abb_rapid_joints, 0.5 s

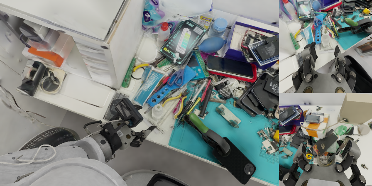R joints -90 -79 93 -126 -76 -3 64, 448 -241 159, 78 13 -62, 15 -99 -2, 121. L joints 144 -29 -79 -120 55 14 25, 217 255 72, 81 -40 -43, -44 -90 1, 57. Camera 82 204 725, 29 15 -95, 44 -90 -1
T_ROB_R: MoveAbsJ [-90.1,-79.5,92.7,-125.6,-76.2,-3.0,64.4], vmax, fine, tool0;
T_ROB_R: g_MoveTo 120.6;
T_ROB_L: MoveAbsJ [144.3,-28.5,-78.7,-119.7,55.2,13.9,24.6], vmax, fine, tool0;
T_ROB_L: g_MoveTo 56.6;

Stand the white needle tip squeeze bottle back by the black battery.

T_ROB_L: MoveAbsJ [135.1,-32.3,-74.0,-117.3,56.7,12.2,19.7], vmax, fine, tool0;
T_ROB_L: g_MoveTo 55.7;
